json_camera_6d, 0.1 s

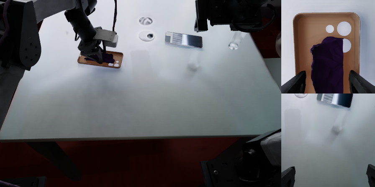R 185 -165 489, -9 10 99, 99 -5 9, 88. L -148 -144 746, 31 59 75, -13 81 -58, 53. Camera 566, 5 -56 -83
{"right": {"position": [0.185, -0.165, 0.489], "rotation": [-0.063, -0.994, 0.095, 0.994, -0.054, 0.093], "gripper": 0.088}, "left": {"position": [-0.148, -0.144, 0.746], "rotation": [0.941, -0.082, -0.329, -0.131, 0.806, -0.577], "gripper": 0.053}}

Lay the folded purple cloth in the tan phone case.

{"right": {"position": [0.185, -0.166, 0.489], "rotation": [-0.063, -0.994, 0.094, 0.994, -0.055, 0.091], "gripper": 0.090}, "left": {"position": [-0.149, -0.145, 0.745], "rotation": [0.940, -0.079, -0.331, -0.136, 0.804, -0.579], "gripper": 0.054}}
